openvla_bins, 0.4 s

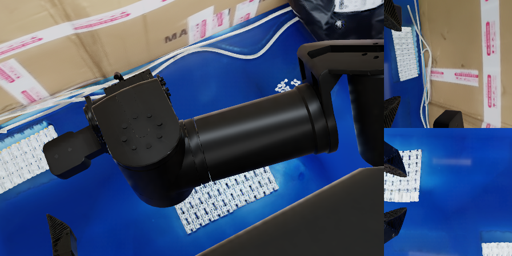R -54 61 894, 8 36 93, -42 -84 36, 51. L -244 122 757, -25 -66 71, 95 -30 5, 95. Camera 963, 0 -18 -98

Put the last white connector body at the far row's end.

128 126 119 128 128 128 148 128 128 128 128 128 128 255
